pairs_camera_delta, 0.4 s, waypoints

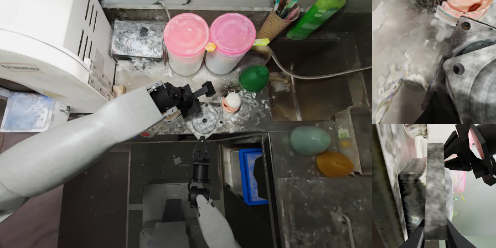R 64 59 545, 8 -98 17, 4 -17 -98, 20. L 41 -82 563, 47 -5 88, 36 92 -13, 0. Base. Head -8 48. Camera 589, 4 -16 -99

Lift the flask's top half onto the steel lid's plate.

R: position x=+0 y=+23 z=-8 rotation rx=-2.2 ry=-0.8 rz=+0.2 grip=-20 | L: position x=-3 y=+7 z=+7 rotation rx=-0.7 ry=-0.8 rz=+0.3 | base forward=+0 left=+0 turn_left=+0.0
